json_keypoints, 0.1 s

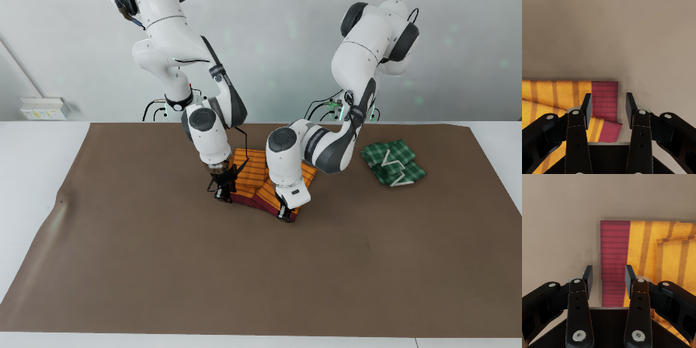R 526 -139 26, 4 13 -99, -96 28 0, 41. L 595 54 25, 5 13 -99, 92 -38 0, 42. Camera 1052 -40 879, -59 0 -81, -1 100 1
{"right": {"points": [520.7, -154.8, 144.6, 554.8, -147.7, 25.9, 496.7, -130.9, 25.6]}, "left": {"points": [589.1, 38.9, 144.1, 623.5, 42.7, 25.2, 566.6, 66.1, 25.4]}}

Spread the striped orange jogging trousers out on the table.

{"right": {"points": [520.6, -154.8, 141.7, 554.9, -147.7, 23.0, 496.5, -130.9, 22.7]}, "left": {"points": [589.1, 39.6, 141.7, 623.2, 43.2, 22.7, 567.1, 66.4, 22.8]}}
